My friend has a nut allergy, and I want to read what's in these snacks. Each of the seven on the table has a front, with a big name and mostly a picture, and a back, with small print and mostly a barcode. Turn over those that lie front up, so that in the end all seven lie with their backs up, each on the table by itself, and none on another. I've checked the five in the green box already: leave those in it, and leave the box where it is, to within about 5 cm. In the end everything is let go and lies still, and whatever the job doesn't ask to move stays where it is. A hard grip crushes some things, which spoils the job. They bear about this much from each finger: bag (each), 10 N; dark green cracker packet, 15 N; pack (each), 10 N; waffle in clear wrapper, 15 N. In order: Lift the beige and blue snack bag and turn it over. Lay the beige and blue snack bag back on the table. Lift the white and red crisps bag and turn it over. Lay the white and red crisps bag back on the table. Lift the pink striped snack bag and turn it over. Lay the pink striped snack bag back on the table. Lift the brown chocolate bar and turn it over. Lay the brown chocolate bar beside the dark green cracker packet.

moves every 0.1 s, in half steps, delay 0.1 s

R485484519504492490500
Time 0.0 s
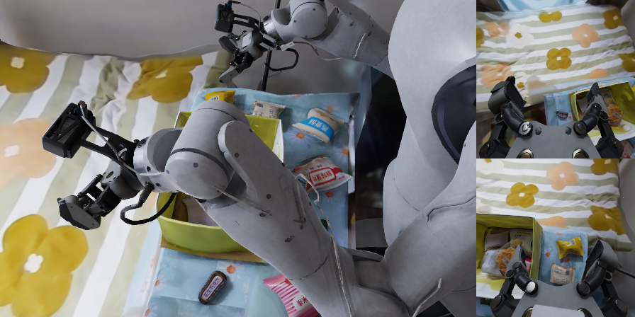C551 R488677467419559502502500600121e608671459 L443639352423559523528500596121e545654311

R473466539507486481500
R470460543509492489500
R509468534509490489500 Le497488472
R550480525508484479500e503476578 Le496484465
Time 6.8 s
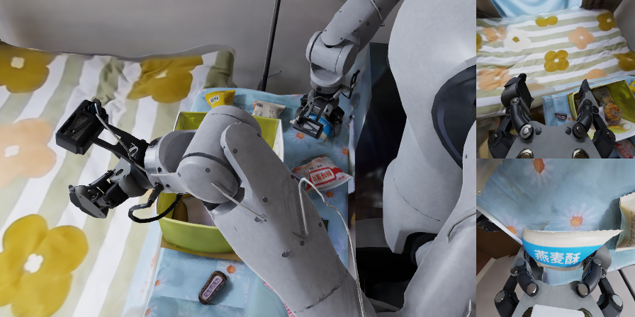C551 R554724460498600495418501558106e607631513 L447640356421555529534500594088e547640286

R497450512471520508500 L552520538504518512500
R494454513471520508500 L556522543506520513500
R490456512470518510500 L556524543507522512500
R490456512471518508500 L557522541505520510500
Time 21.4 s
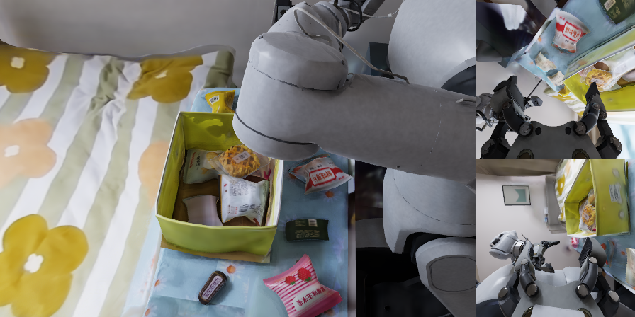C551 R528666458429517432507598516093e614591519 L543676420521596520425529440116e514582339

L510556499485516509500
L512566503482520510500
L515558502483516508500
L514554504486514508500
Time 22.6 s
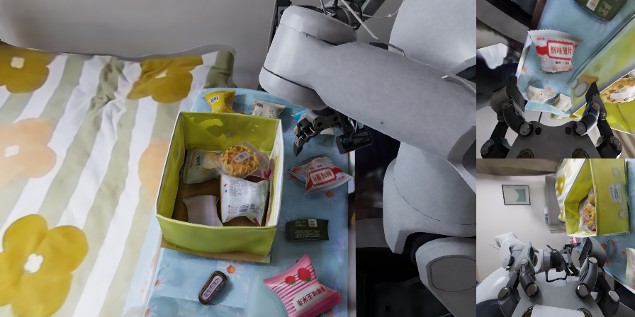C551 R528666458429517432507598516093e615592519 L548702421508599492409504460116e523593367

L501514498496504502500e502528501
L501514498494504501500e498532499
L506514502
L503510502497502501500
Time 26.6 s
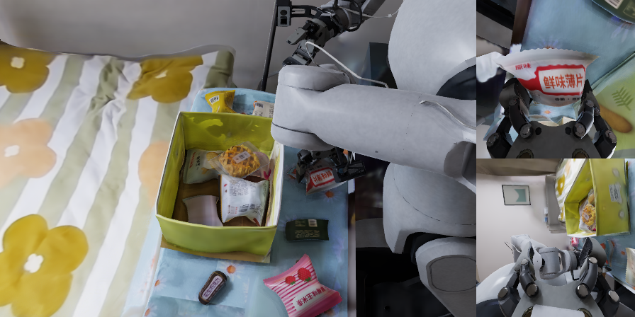C551 R529667457431518430509598516093e615592519 L549724418506599488407501463096e525614366

R499490464494476484500 L494430506513506494500
R498490466492478486500 L491424506524510489500
R496492476495484490500 L489442502520508491500
R497494475495484490500 L484442499521508490500
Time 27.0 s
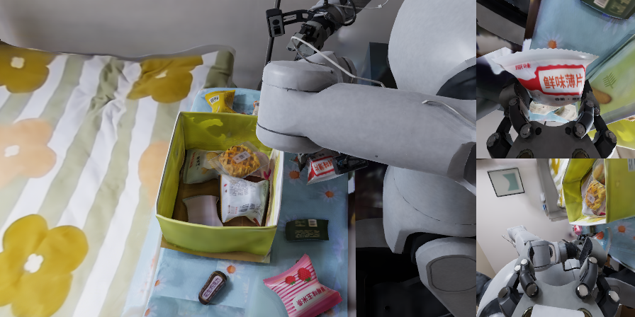C551 R530666450445522419519597513093e614594519 L549712419511599497406509467096e520607359

R500494469494480487500 L483434496526510486500
R499492476494484491500 L476444497520506491500e478448446
R496492476494486491500 L477446495521506492500e483446449
R499496471492482486500 L473438490525510490500
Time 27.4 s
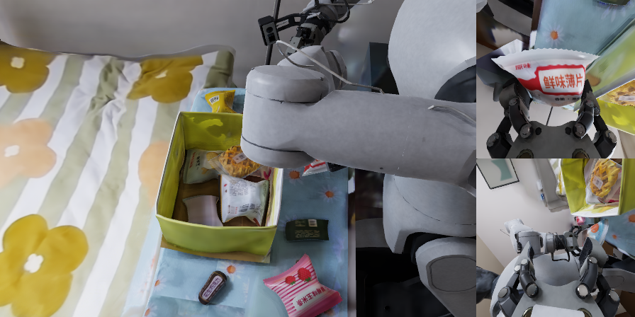C551 R531666444459523412528595513093e612600519 L547700419521597514405523477096e514598345

R497494475493484488500 L473450487520506491500
R496494473495484490500 L472448492520508491500
R499496468494480487500 L471438489525510487500
R497494475494484491500 L469448490521506492500
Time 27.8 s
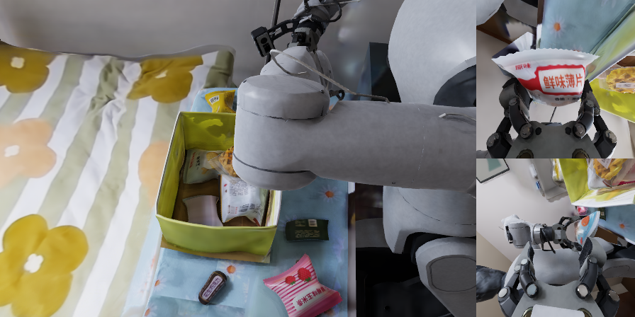C551 R532665439472523407535593513093e610606519 L543690416529592525407533487096e512593334

R497496475494486491500 L470452488521506492500e504468446
R500498474493484488500 L474452488521508490500e506468449
R497496475492484490500 L463456484519504493500
R495498485496490495500 L478474490512502496500
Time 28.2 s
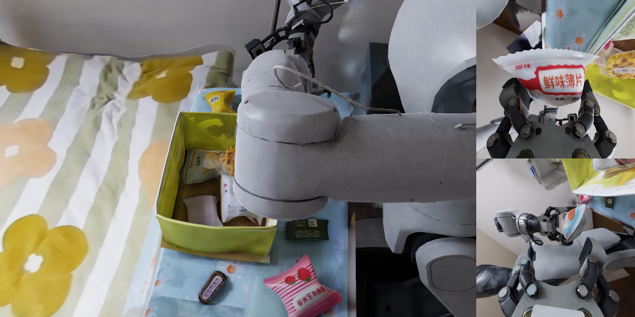C551 R532665434485521403542590513093e606613519 L538680414538585537409541498096e512588322

R494498487498494496500 L481478493509502496500
R496500488499492494500 L485476493510504495500
R499500487496492495500 L480478494509502496500e505486482
R496500491498494496500 L482482495508502498500e505484489
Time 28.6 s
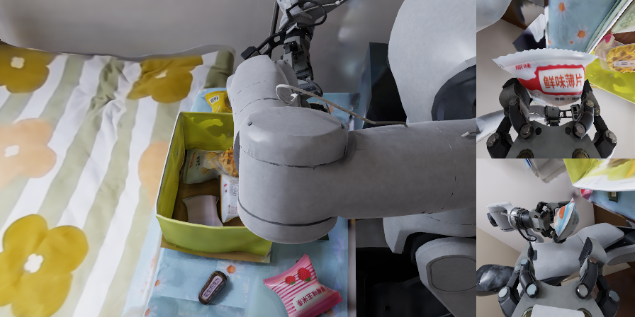C551 R532665431492520402545588514093e603618518 L535676413542580542411545503096e513587316

R498500492498496496500 L484486495506502499500
R497500493498496499500 L487488494506502499500
R499502494499496497500 L489488495
R499502494498496496500 L488488497506502499500
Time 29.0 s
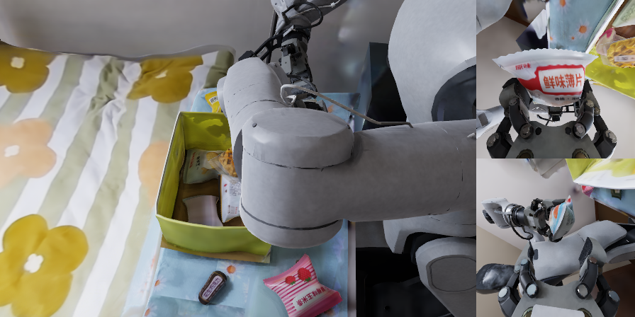C551 R532665429497518402546587515093e600621517 L533673412544578545412547507096e514586314

R500500493498496496500 L488488497507502497500
R499500494 L489492498
L496498500e501490503
Le501490506
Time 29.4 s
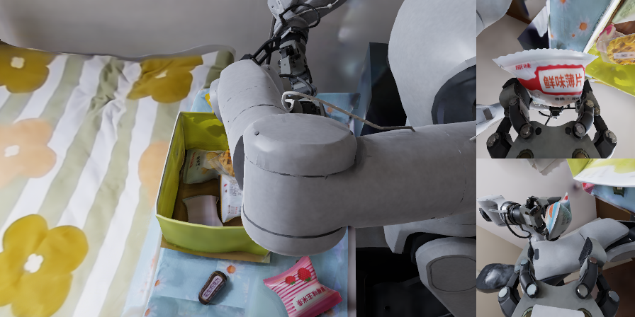C551 R532665428499517402548587515093e599622516 L532671411546576547413548509096e514585312

hold
hold
hold
R501510472
R502518444
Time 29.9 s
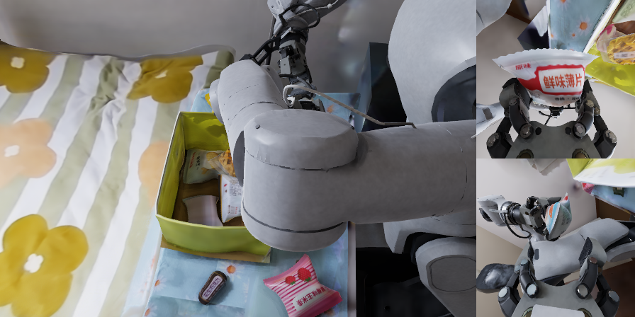C551 R532666428498518402548587515093e599623516 L532671411546576547413548509096e514584313

R507510452
R506506457
R501506458
R505504456
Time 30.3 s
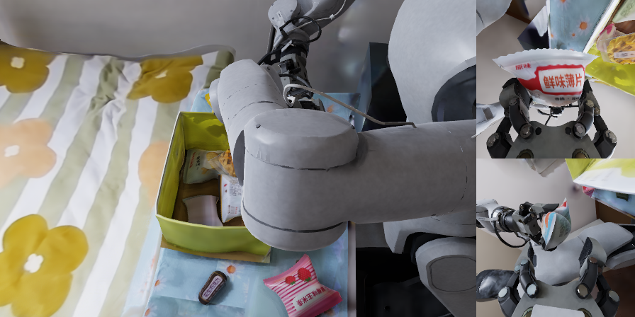C551 R532668419498518402548587515093e597627515 L532671411546576547413548509096e514584313

R502504463
R502502478 Le500488507
R502502482500498500495 Le500486507
R502502482500498500495
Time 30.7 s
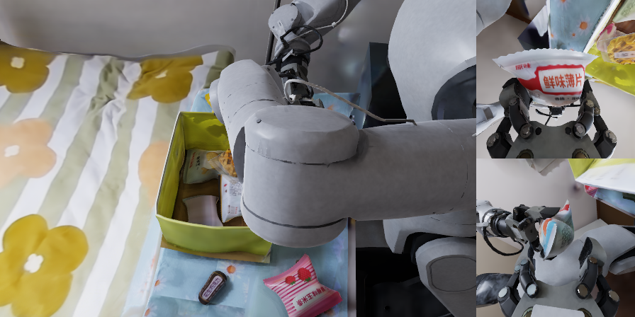C551 R532669413499518402548587515092e595630513 L532671411546576547413548509096e514583313

R502500482500500500495
R501500484500500500495
R502502485500500500495
R501502484500500500495
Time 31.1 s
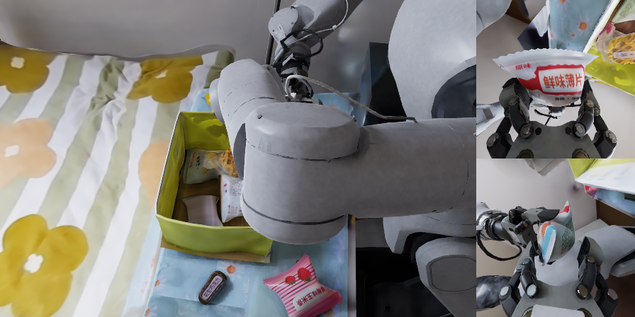C551 R532669410499518402548587515085e594631512 L532671411546576547412548509096e514583313

R502502485500500500495
R501500491498498499495
R502500497498498499495
R500500500500500500495
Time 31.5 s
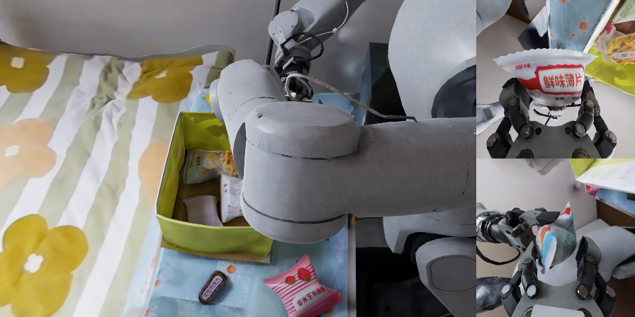C551 R532670408499518402548587515079e593632512 L532671411546576547413548509096e514583314

R500500500500500500495
R500500500500500500495
R500500500500500500495
hold
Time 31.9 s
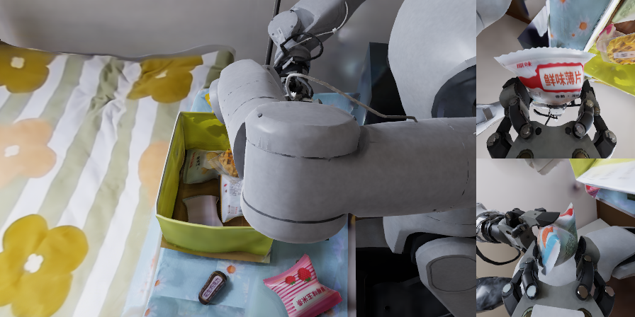C551 R532670408499518402548587515074e593632512 L532671411546576547413548509095e514583314

hold
R501500498500500500508 L500500500500500500526
L500500500500500500526
L489480488500500500518
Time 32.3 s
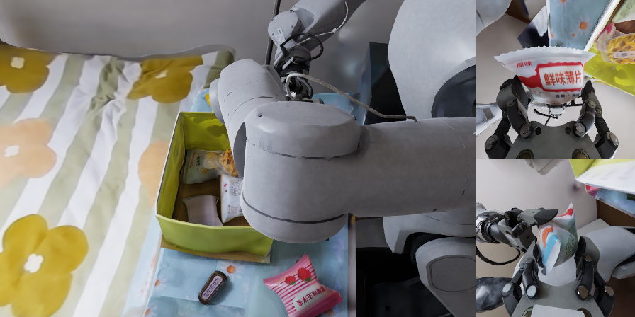C551 R532670408499518402548586515074e593632512 L532671411546576547413548509118e515582313

L477462476
L465450469
L467444467
L474456474
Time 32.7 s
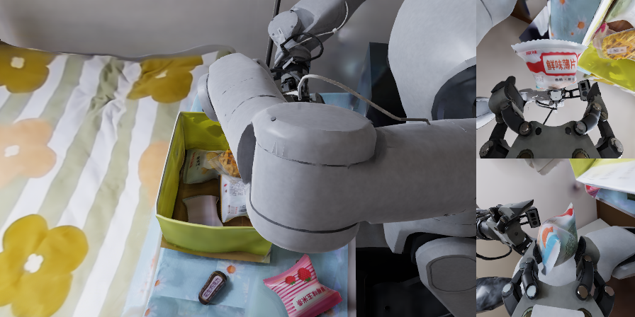C551 R532670408499518402548587515074e594632512 L527664407546575547413548509120e517579309

R500498514500508486500 L473456476
R499496528502516471500 L470450469
R501500536504518464500 L480480454494494506500
R501500536503518466500 L497518441486490510500
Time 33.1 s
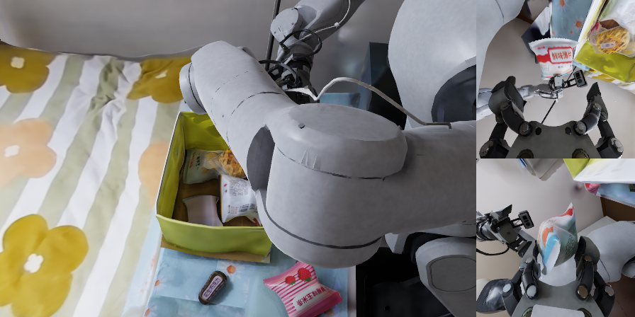C551 R532669411494519402563577511074e597629514 L521655400544577547412546507120e521574302

R503504533500516469500 L516540434482490510500
R502504530501514472500 L515540436483488508500
R503504525503512476500 L514536440486488508500
R504504524502512478500 L514538440486490508500
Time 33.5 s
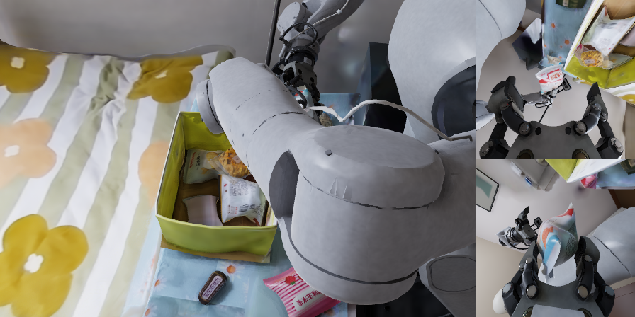C551 R532669416489521403577564505074e600624516 L523662388536584541409541495120e524573295

R507506523501514477500 L515540439485490509500
R507510523501514477500 L514538440485488509500
R508512521502512475500 L516540441486488508500
R509514520502512475500 L516542441483490508500
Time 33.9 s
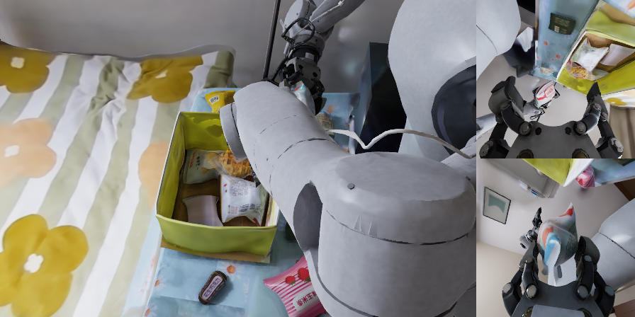C551 R533670420483524404586550497074e604620517 L525670376527590534407534484120e528573289

R510514518502512478500 L516542441484490506500
R512518515502512475500 L515544443486490508500
R513518513502512475500 L515548443485488509500e507488497
R514518511501512477500 L517546447484488506500e502480508
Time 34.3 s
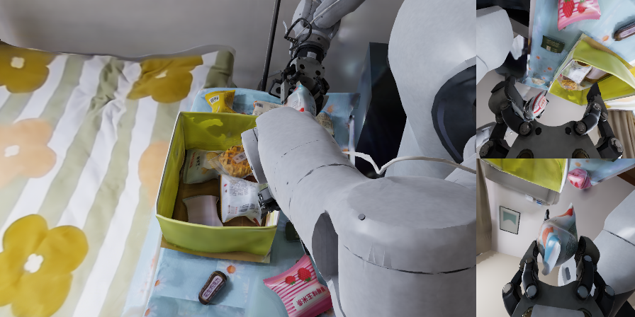C551 R535673423479528406593535490074e606616518 L527678365518595526407525473120e531574285

R513520509501512477500 L514548445483490508500
R513522506502512475500 L513554446483490508500
R514520504502512475500 L518554452484490506500e481490530
R513520501501512477500 L517560459484490506500e468490551
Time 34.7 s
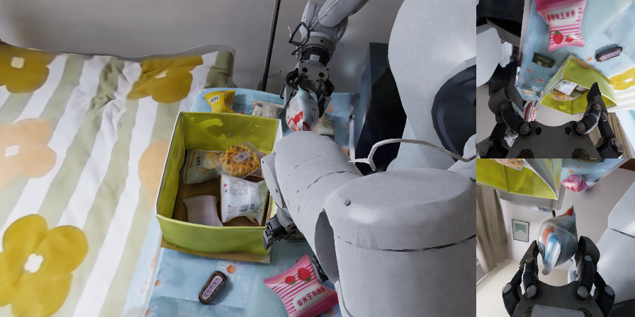C551 R537677425476532408596519481074e607613519 L528688355510598517409516463120e530573287

R514520500500512474500 L512564458481490507500
R513520499501512477500 L515564465482490505500
R515524498501514472500 L514568478484490506500e454530568
R515528498500516467500 L511572490484490506500e449538588
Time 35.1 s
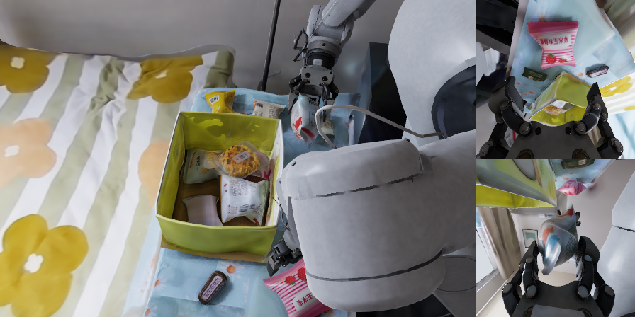C551 R539681425474537411596501472074e608612519 L530700348503600506412505454120e523574296

R518528495501518465500 L507546493489496502500
R514530492501518465500 L508518498
R516528489499518464500 Le493486529
R514528490499518464500 Le494480536
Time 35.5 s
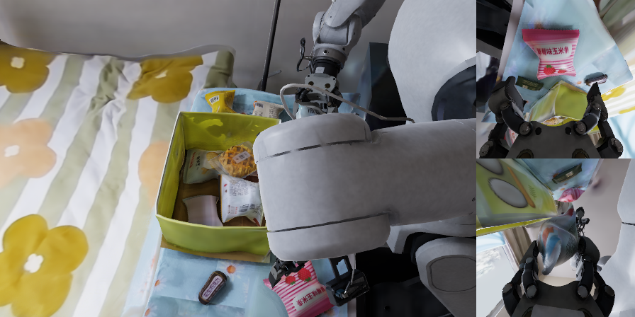C551 R542687424473545415589478460074e609613519 L531707347501600501413501451120e518578306

R516528486496516465500 L499500494
R514528485496516465500
R511528486495516463500
R511528486494518465500 Le497484531
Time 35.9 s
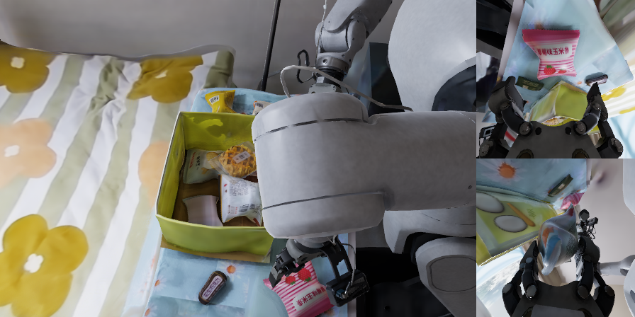C551 R545692421475550417574455450074e608615518 L531707347500600501413501451120e517576309

R509530487495518466500 Le496482536
R512530484495516463500 L497498498
R508530484495516463500e504534490
R508530484496518465500e521548482
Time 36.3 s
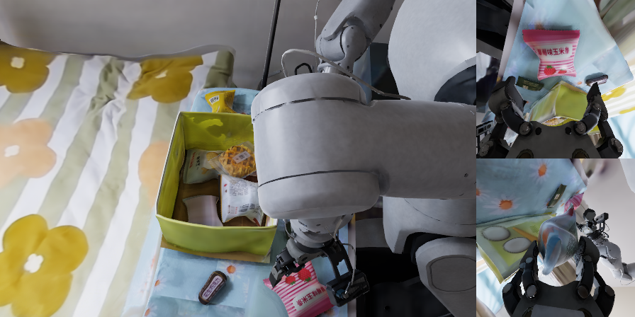C551 R546698419478553418554437444074e608621516 L531708347500600500413500451120e517575313

R506528483494518465500
R510528480492518464500 Le498490522
R504520490494516475500e587586434 Le499490521
R502516489493518477500e560562443
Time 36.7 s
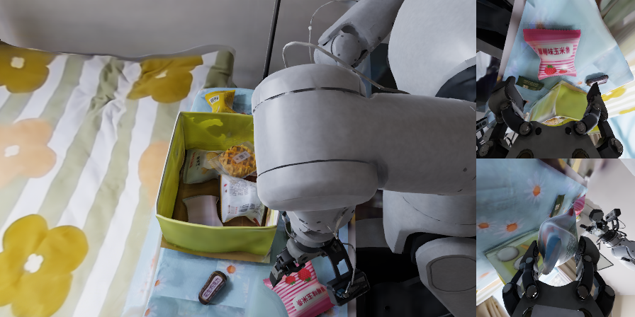C551 R548703416483557419533426441074e617635509 L531707347500600501413501451120e517574314

R499516490495516478500
R500514488495512478500
R499508494497508486500e526536460
R494506494496508491500
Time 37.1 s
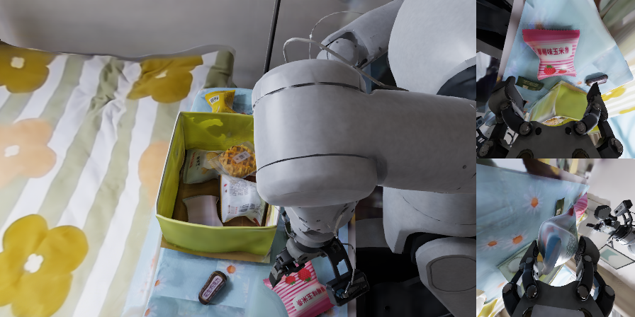C551 R548707414485557419515421441074e625645499 L531707347500600500413501451120e517573315

R496510495499508487500
R498514496498508485500e516530460
R498512496497508486500e521534452 Le499494513
R496510495496510488500 Le499494513
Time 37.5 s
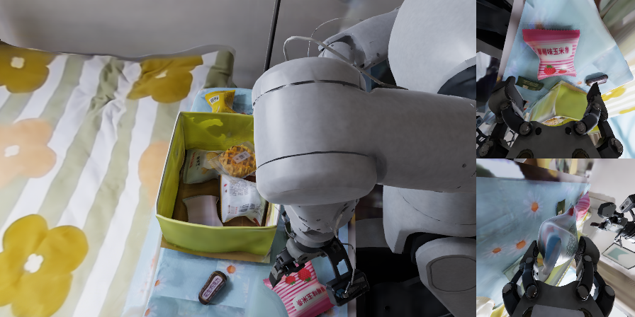C551 R548709413487558419506419441074e627649494 L531707347500600501413501451120e517573316

R497504498498506492500
Re506508487
Re505506489
hold
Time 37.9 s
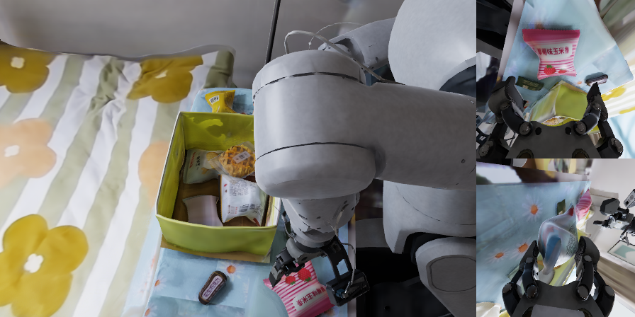C551 R548710413487557419500419442074e629652490 L531707347500600501413501451120e516573317

hold
hold
R499522502498506492500
R499540502497510482500
R500544500498506485500e505532451
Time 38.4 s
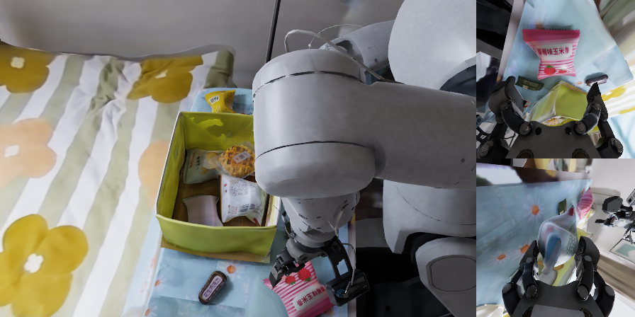C551 R548712413487558419496418443074e629653488 L531707347500600500413501451120e516573317

R499536497e510532443
R493516496
R498504496
R498500499499502502528
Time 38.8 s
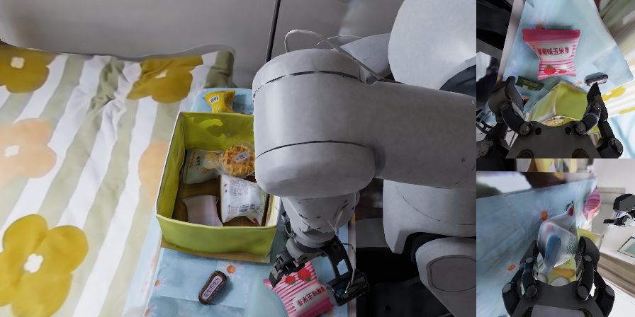C551 R548718413488558419491418443074e630658481 L531707347500600500413501451120e516573317

R500500500500500500528
R500500500500500500519
Re507508478
R504482524e520502480
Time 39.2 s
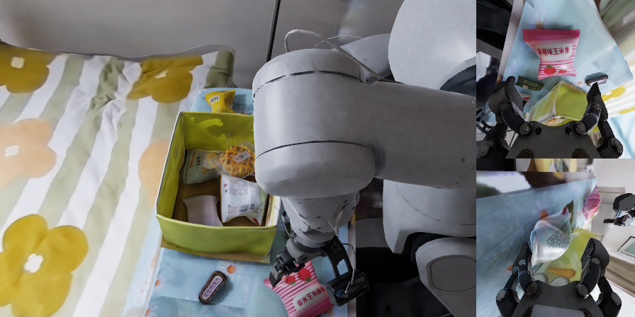C551 R548718413488558419491418443101e630658481 L531707347500600500413501451120e516573317

R507464545
R505470544
R503472547507498504500e518492495
R501464555511496509500e519492496
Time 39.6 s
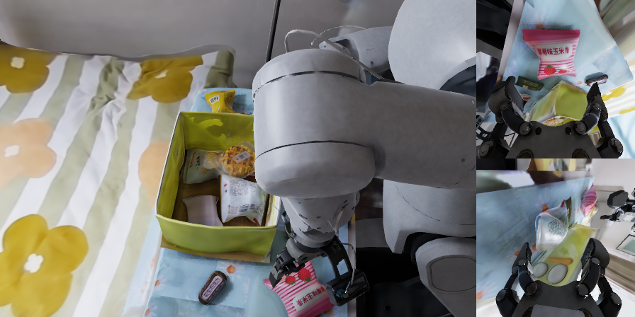C551 R549713420488558419492418443101e633656480 L531707347500600500413501451120e516573317

R494464551510500511500
R485474538516496515500
R475480532525492523500
R466476531529490528500
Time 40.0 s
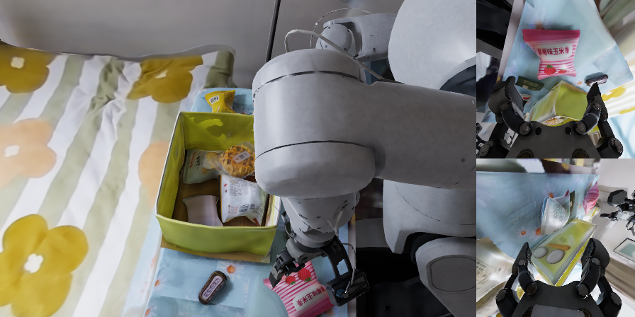C551 R546706429483565426503426433101e636654482 L531707347500600500413501451120e516573317

R467474529529492528500
R468474527529492528495
R469474526529490528495
R468472525531490527495
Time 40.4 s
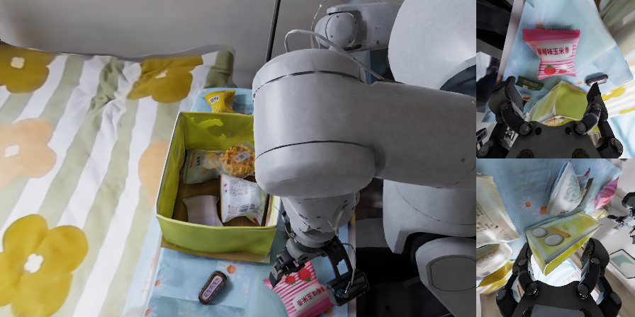C551 R540702434474574438519441422099e635652485 L531707347500600500413501451120e516573317

R466472523531492527495
R464470520528492527495
R465470518528492527495
R464468515529490528495
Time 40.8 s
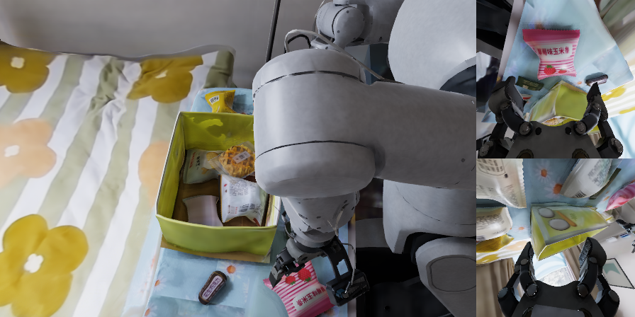C551 R533697438462579452532463413092e634651488 L531707347500600500413501451120e516573317

R465468514529490528495
R464468512527490529500
R463468510525490528500
R464468508524488529500
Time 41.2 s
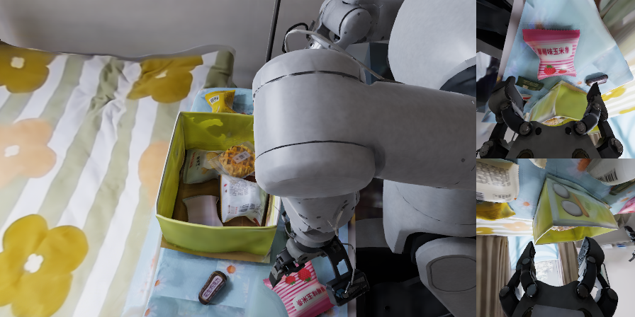C551 R524690441446577466544492411087e632649491 L531707347500600500413501451120e516573317

R463466505523486531500
R465468504524486529500
R466470502524486529500
R463468498523486531500
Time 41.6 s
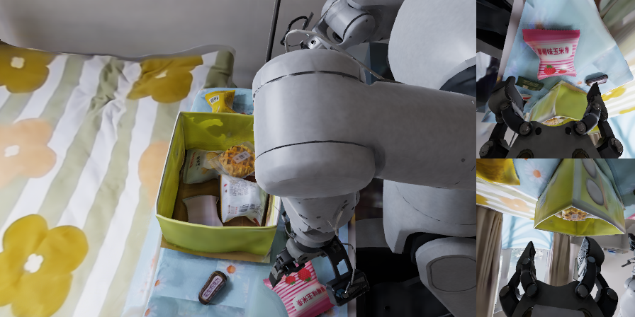C551 R516683442432568472552517416087e631648494 L531707347500600500413501451120e516573317

R464468496523488531500
R467468493521488530500
R466468490521486530500
R468472491521488527500
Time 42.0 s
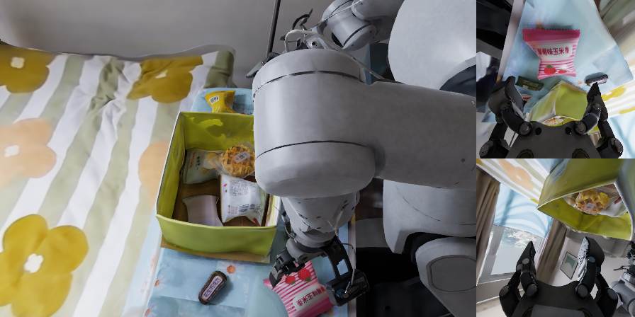C551 R509676440421555474553541426087e628648495 L531707347500600500413501451120e516573317

R474478493518492523500
R478482493514494519500
R488492497508496510500
R489492498507496507500
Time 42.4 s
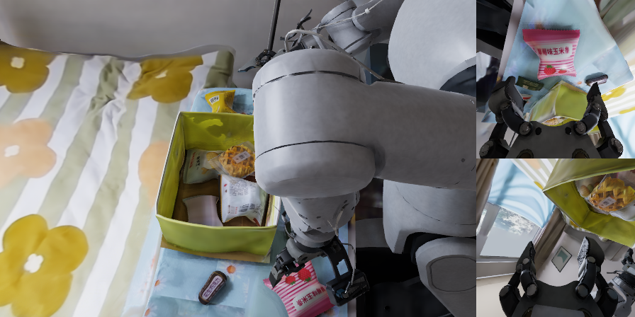C551 R505673438416547475550554433087e626648496 L531707347500600500413501451120e516573317

R489492498508496510500
R489490498508498510500
R491494499509498508500
R489492498508498510500
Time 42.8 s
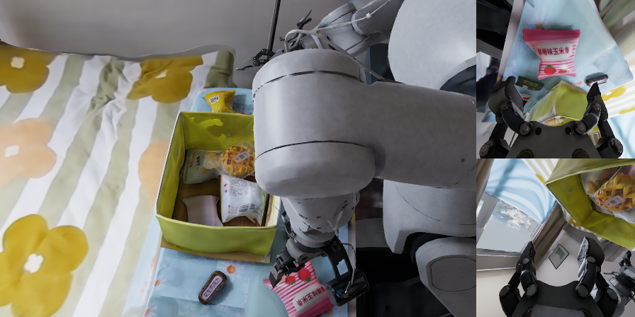C551 R503671437413543474549560437087e625648497 L531707347500600500413501451120e516573317

R489492498506498509500
R491494499506498506500
R494496501
R496498502
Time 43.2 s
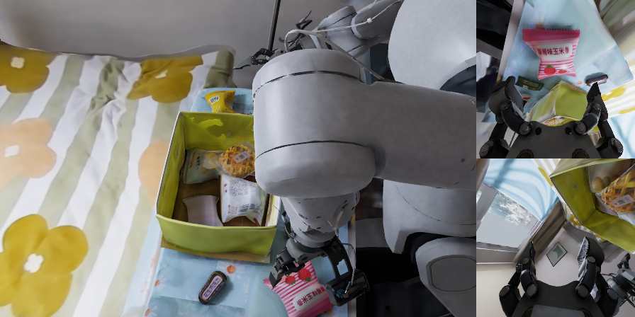C551 R502669436412539474547565440087e624648497 L531707347500600500413501451120e516573317

R498500503
R497500505
R498500506
R498500506
R500500504
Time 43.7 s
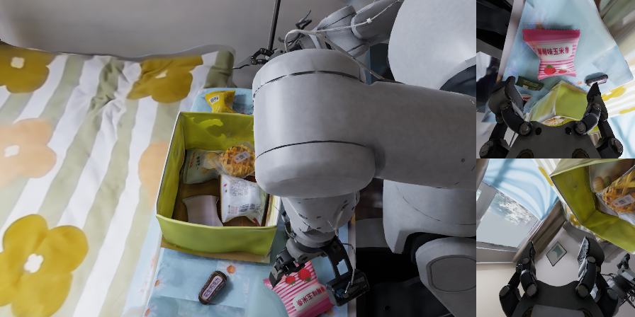C551 R502669436412539474547565441087e624648497 L531707347500600500413501451120e516573317

hold
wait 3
L499526494500496500500
L498550489500494500500
L500568488500492500500
